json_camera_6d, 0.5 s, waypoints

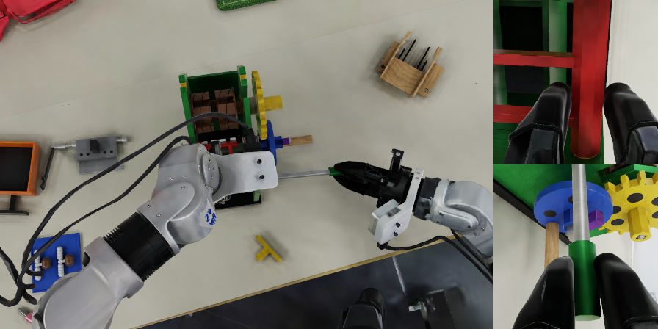R 137 11 745, -90 -27 35, -7 -70 -71, 13. L -34 31 734, 18 12 98, 14 98 -15, 15. Camera 835, 0 -25 -97
{"right": {"position": [0.137, 0.011, 0.745], "rotation": [-0.437, 0.661, -0.610, -0.066, -0.700, -0.711], "gripper": 0.013}, "left": {"position": [-0.034, 0.031, 0.734], "rotation": [0.974, -0.159, -0.162, 0.135, 0.980, -0.148], "gripper": 0.015}}

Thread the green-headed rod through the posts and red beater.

{"right": {"position": [0.133, 0.011, 0.745], "rotation": [-0.408, 0.669, -0.621, -0.067, -0.701, -0.711], "gripper": 0.000}, "left": {"position": [-0.034, 0.031, 0.734], "rotation": [0.974, -0.160, -0.161, 0.136, 0.979, -0.149], "gripper": 0.000}}
